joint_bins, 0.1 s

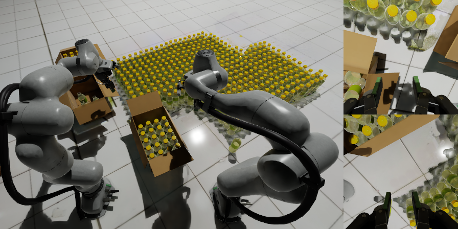R joints 25 -25 2 -130 1 105 -61, 376 -189 362, -1 0 -100, 100 -1 -1, 41. L joints -3 -2 2 -116 -8 117 46, 555 356 310, 5 -12 -99, -65 -76 6, 57. Camera -236 -65 1104, 59 1 -80, 2 -100 0

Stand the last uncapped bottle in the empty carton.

122 126 123 126 126 128 130 114 124 124 123 122 124 133 125 157
